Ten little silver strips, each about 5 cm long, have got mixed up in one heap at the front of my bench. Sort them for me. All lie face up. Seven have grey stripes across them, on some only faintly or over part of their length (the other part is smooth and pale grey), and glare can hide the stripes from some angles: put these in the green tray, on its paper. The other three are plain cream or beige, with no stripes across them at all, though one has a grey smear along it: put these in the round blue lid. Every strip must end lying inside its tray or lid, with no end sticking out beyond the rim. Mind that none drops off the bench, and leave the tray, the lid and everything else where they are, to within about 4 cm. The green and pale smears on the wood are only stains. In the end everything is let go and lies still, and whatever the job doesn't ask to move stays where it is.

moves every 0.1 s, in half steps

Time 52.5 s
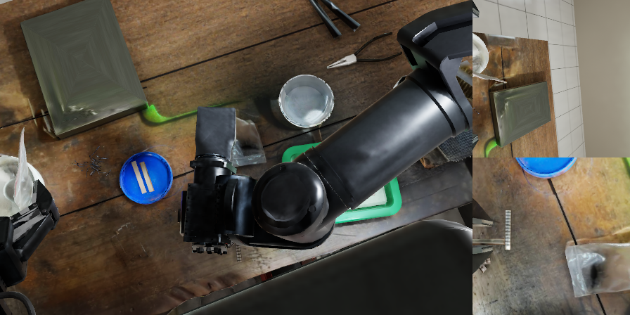C575 R493708278499600500600501494021e571625302 L432659285481558579598502522107e455653175

R505514495
R502506499e493494504
Re492492506
R497496503
R498496501
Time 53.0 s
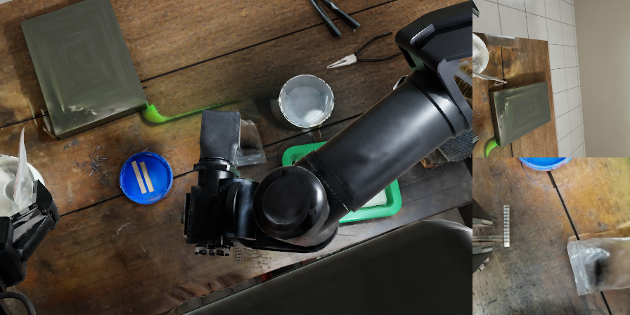C575 R494709278500600500600501493021e570625302 L432659285481558579598502522107e455653175

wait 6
R498504500
R500508500
R500512500
R502512499
R503514497e489494503
R503514497e488492505
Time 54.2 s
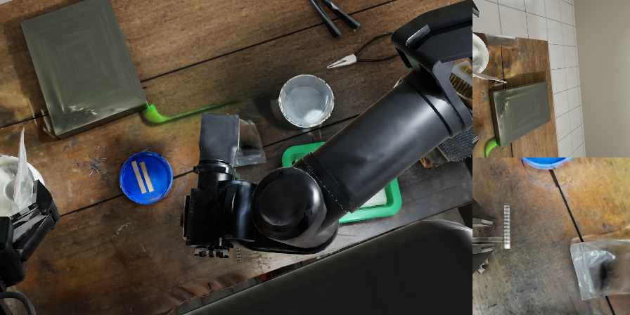C575 R494711277499600500600501493021e569625302 L432659285481558579598502522107e455653175

R501510504
R501510504
R501512502
R502512500
R502512499
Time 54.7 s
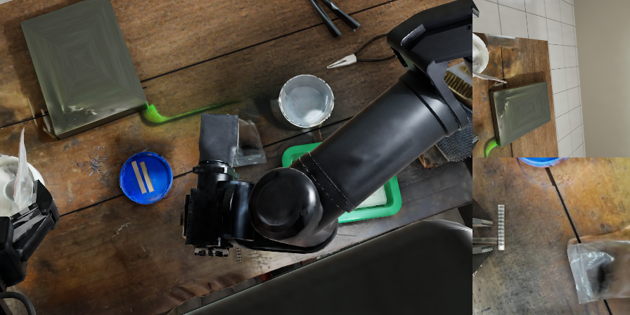C575 R494713278499600500600501492021e568624302 L432659285481558579598502522107e455653175

R502512499
R502514499
R500500500
R500500500
R502500500
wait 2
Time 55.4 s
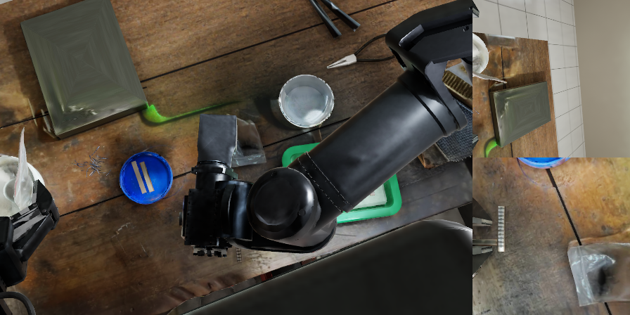C575 R493713278499600500600501493022e568624302 L432659285481558579598502522107e455653175

R502500500500500500478
R502500500500500500478
R501500502500500500488
R501500502500500500495
R501500502500500500495
R500500500500500500495
R500490500
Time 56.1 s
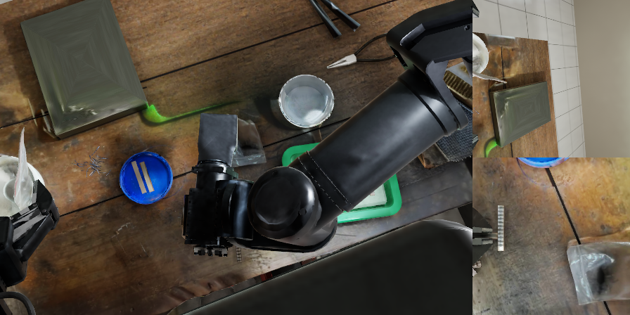C575 R493713278499600500600501493005e568624302 L432659285481558579598502522107e455653175

R500478500
R500464502
R498454501
R498470501
R498488501
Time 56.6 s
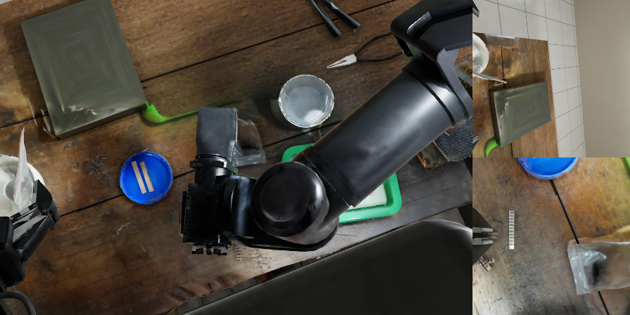C575 R493706278499600500600501493005e569621304 L432659285481558579598502522107e455653175

hold
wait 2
R487492513500492500495
R471486526500484500495
R439488555502474500495
R417496572502468500495
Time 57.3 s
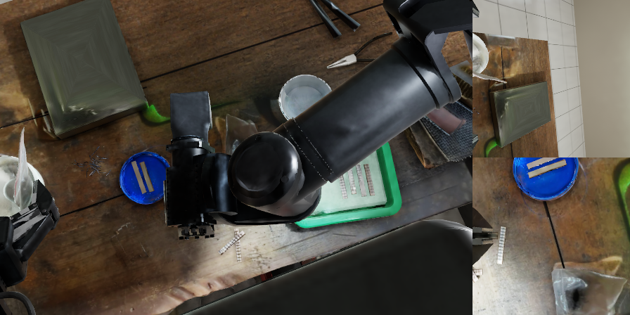C575 R487705284500600499600500508005e563618305 L432659285481558579598502522107e455653175

R410504583503468503495
R416512576503466503495
R434520560504470501495
R449526547502476499495
R471526526502484499495
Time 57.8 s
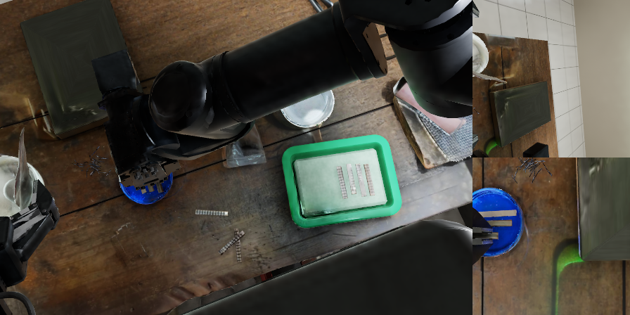C575 R470709298499600500594501533005e546613303 L432659285481558579598502522107e455653175

R485522513502492499495
R493514502500494500514e493518488
R498508500500498500511e500518492
R499504494498500500509
hold
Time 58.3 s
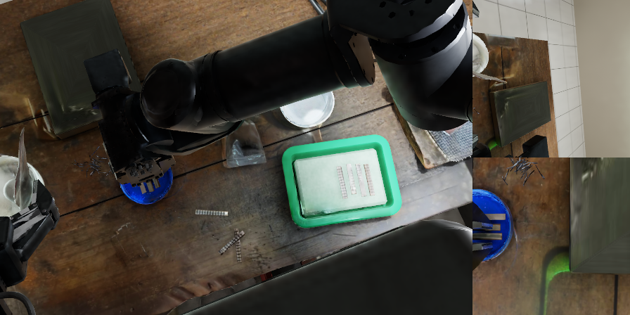C575 R469711300500600500593500536015e544615301 L432659285481558579598502522107e455653175

hold
hold
hold
hold
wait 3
R502484499500484500500
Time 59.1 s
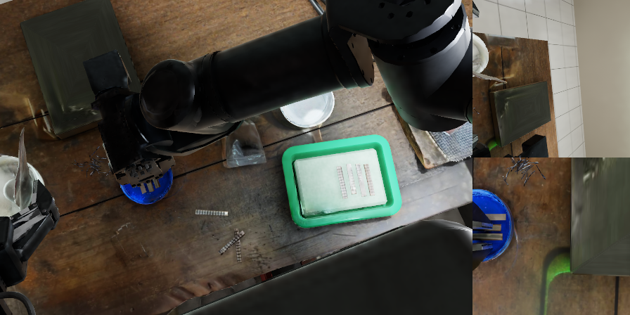C575 R469711299500600500593500536016e544615301 L432659285481558579598502522107e455653175

R507468498500466500500
R526454488502448500506
R547448476502436500506
R569464463502430500500e542470529
R577480461502432500500e546482523
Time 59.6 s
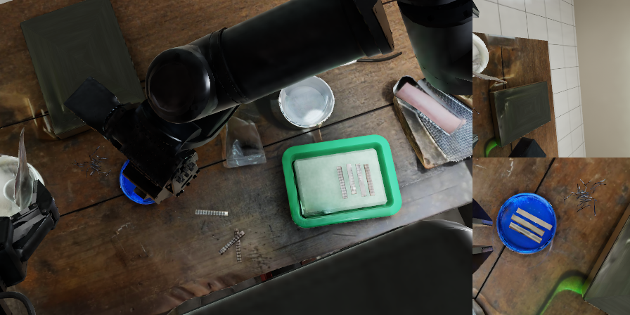C575 R480702292500600501561499579021e548607307 L432659285481558579598502522107e455653175

R571504453498434500500
R561516459498432500500
R548526472499440498500
R535530482500450498500
R517524488500466500500e498516493
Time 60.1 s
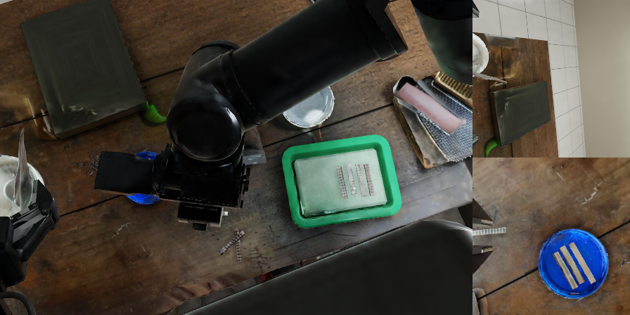C575 R492707285500600501513499599021e550605308 L432659285481558579598502522107e455653175

R509518490498480500500e500522492
R502510492498494500500
R503504497
hold
hold
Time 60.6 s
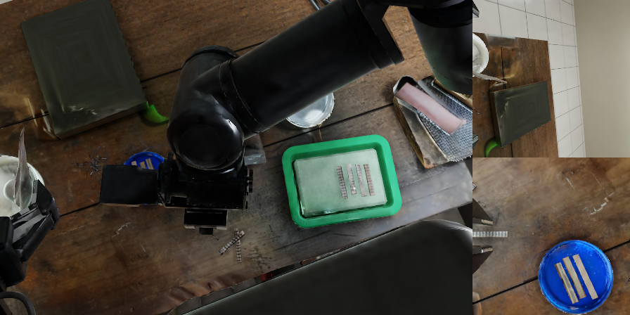C575 R493709284500600501507499600021e550608307 L432659285481558579598502522107e455653175

hold
R500504498
R501508496
R503512497
R503512497
R502512499e508522494
R500512500e508524492
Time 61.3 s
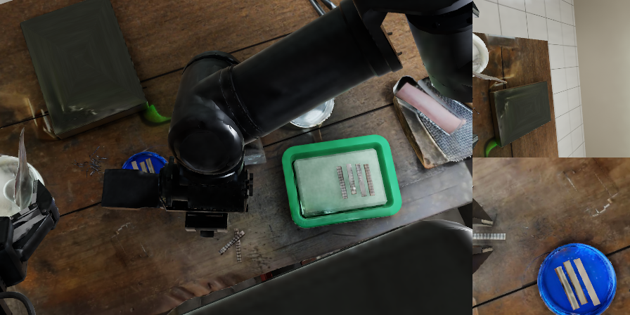C575 R493711284500600501507499600021e550610306 L432659285481558579598502522107e455653175

R500512498
R502510500
R501510502
R501510502
R502510500e508518494
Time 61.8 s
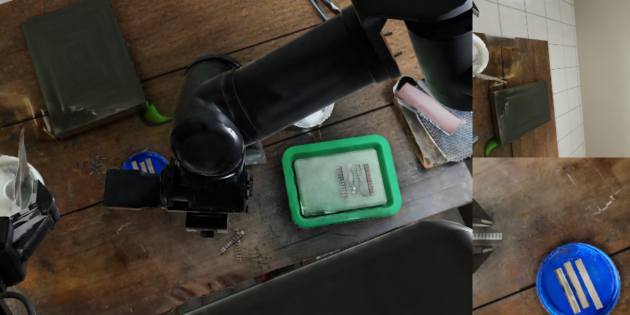C575 R493713284500600501507499600021e551613305 L432659285481558579598502522107e455653175

R500500500
hold
hold
hold
hold
R501500502500498500478
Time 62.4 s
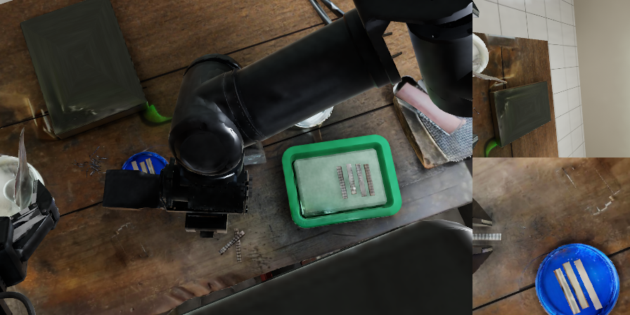C575 R493713284500600500507500600017e551614305 L432659285481558579598502522107e455653175

R500500502500498500478
R499500504502500500488
hold
hold
hold
R500490500
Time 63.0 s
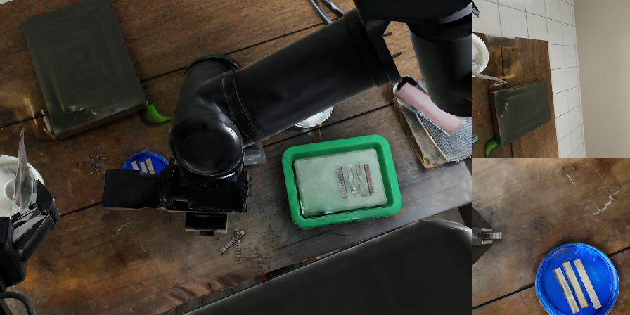C575 R493713284500600501507499600005e551614305 L432659285481558579598502522107e455653175

R500480500
R500464502
R498454501
R497468503
R497486503
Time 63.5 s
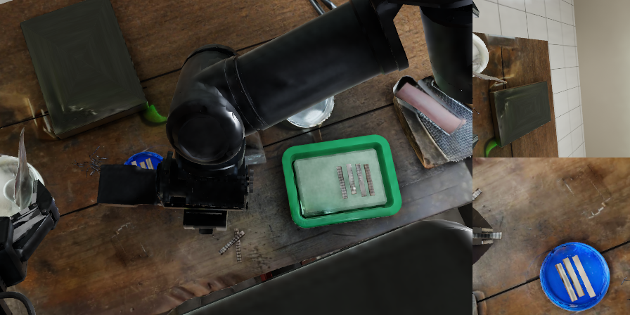C575 R493706284500600501507499600005e553611307 L432659285481558579598502522107e455653175

hold
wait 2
R512486503500516500496
R523476506500534500496
R554476515500552500496
R580478517500564500496
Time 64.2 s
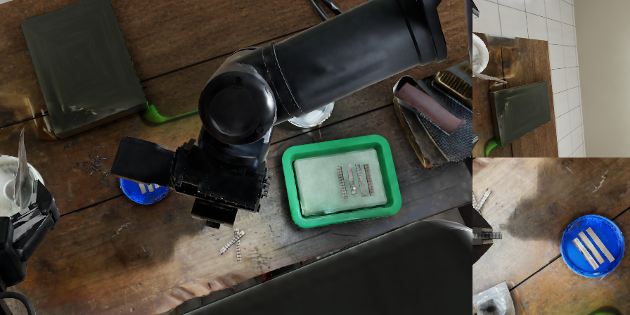C575 R499701286500600502534498594005e565611308 L432659285481558579598502522107e455653175

R604488521498568500496
R611494519498568501496
R613502519498570500496
R611508517498570500496
R600514514498568500496
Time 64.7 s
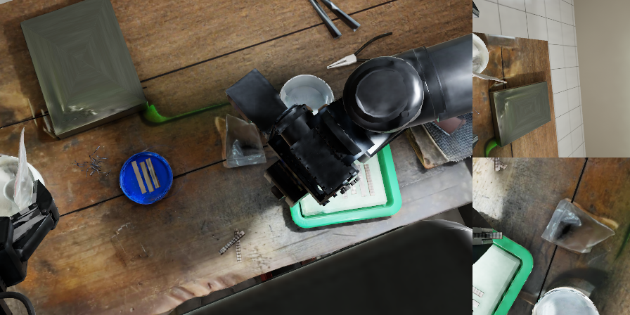C575 R522700291500600501579499561005e598612304 L432659285481558579598502522107e455653175

R590520511498568500496
R568526506498560500496
R553530503498552500496e546496470
R529526499498534500496e522498485
R517522496498518500496
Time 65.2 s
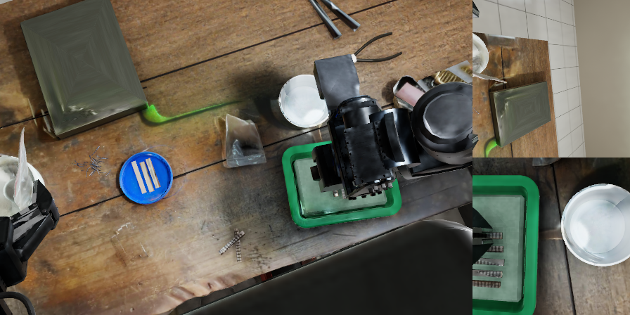C575 R537705294500600501599500516005e614611295 L432659285481558579598502522107e455653175

R505512495498508500514
R505506497498502500512
R502504499500500500509
hold
hold
